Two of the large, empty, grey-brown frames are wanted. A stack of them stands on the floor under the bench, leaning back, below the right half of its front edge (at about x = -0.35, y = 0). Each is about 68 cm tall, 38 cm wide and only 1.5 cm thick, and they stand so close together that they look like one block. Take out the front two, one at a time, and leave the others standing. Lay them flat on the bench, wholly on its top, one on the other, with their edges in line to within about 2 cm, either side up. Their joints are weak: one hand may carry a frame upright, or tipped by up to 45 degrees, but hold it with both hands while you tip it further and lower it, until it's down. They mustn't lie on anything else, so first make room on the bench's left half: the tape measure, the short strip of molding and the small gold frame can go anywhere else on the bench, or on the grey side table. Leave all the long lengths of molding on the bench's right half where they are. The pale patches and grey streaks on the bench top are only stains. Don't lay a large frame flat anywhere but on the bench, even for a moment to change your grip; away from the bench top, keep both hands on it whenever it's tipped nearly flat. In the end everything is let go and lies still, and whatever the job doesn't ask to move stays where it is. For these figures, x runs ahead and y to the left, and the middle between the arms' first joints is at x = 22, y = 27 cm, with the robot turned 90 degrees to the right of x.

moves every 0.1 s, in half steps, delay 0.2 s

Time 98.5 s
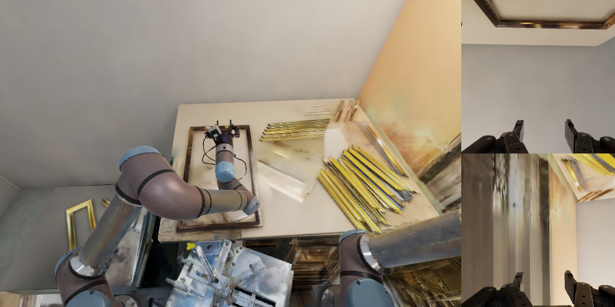C549 R715645339544500590410499544056 L488666457497500600400500497056

R502502488
R501502494
hold
hold
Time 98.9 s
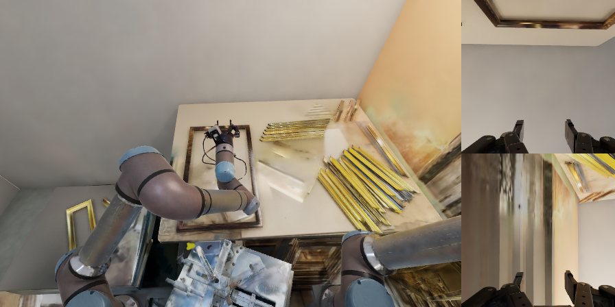C549 R715645337544500590410500544056 L488666457497500600400500497056

hold
R502504498
R507512491
R515526480500496500500
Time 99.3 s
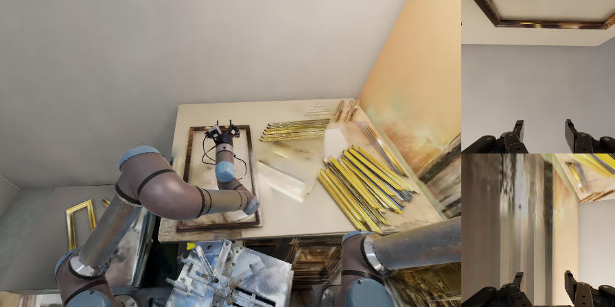C549 R715645336545500590410500545056 L488666457497500600400500497056

R522546465500492500500
R528568450500488498500
R533594434500486498500
R531622418501484496500
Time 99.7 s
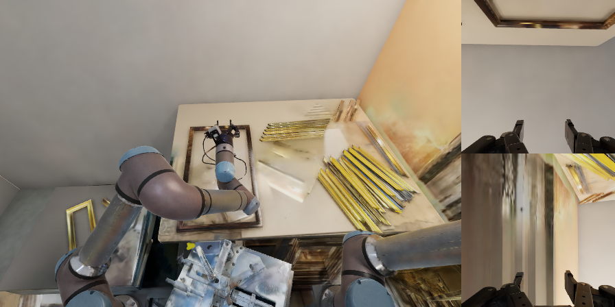C549 R717649333543500590410500543056 L488666457497500600400500497056

R527652403501480496500
R517682391501478496500
R500714383498476498500
R479744377498474498500
